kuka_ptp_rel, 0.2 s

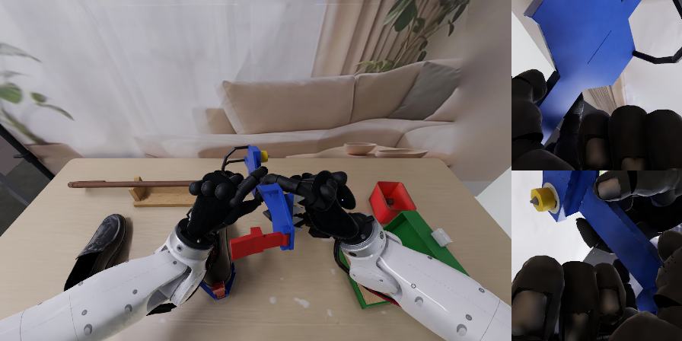R joints -71 -45 39 -93 -59 -21 -69, 385 -31 332, -3 100 -7, -45 -7 -89, 38, tips -19 -126 203, 2 -175 207, -4 -124 119, -5 -129 104, 21 -117 96. L joints 60 -54 -19 -90 55 23 64, 436 -22 310, 39 -91 -14, 38 2 92, 29, tips -19 138 204, 4 168 192, -4 128 108, 4 136 94, 15 128 80. Camera 161 -10 622, 70 1 -72, 0 -100 -1

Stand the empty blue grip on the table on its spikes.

R: PTP_REL {A1 -0.89, A2 4.35, A3 1.07, A4 -0.07, A5 0.79, A6 -2.09, A7 -2.81}
R: GRIP(40.4)
L: GRIP(0.0)
